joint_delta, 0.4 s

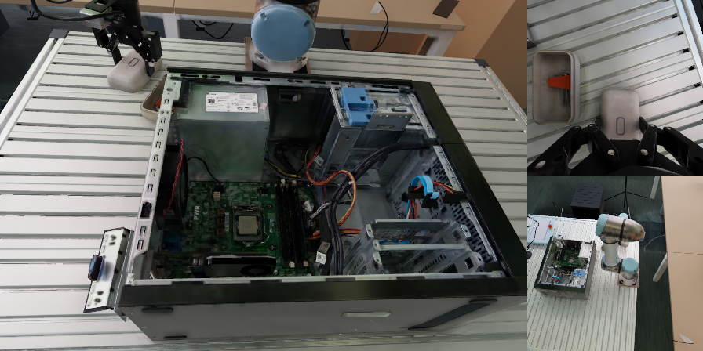R joints -9 -91 145 -145 -90 -260, 84 -340 15, 0 0 -100, -33 -94 0, 76. Camera 735 -123 484, -59 11 -80, 5 99 10

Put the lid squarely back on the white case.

R513403461636500513490
